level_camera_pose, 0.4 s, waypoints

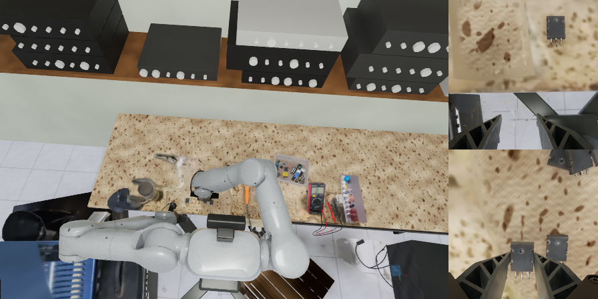R -70 1293 389, 0 100 0, 100 0 -7, 18. L -216 1285 298, 2 94 34, 100 0 -7, 28. Camera 1324, 2 88 47, 100 -2 0
R483823347500600500600500493018 L446821325502594534600500493028

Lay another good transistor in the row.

R482825347500600500600500493015 L446821325503594534600500492028
